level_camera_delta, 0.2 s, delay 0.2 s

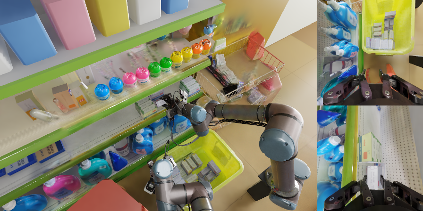R 28 982 737, -58 50 64, -25 -86 44, 46. L -22 1070 317, -14 97 21, 52 25 -81, 46. Camera 1584, 0 81 58, 100 0 0

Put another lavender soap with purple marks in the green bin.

R499514503500500500460 L500500500500500500499
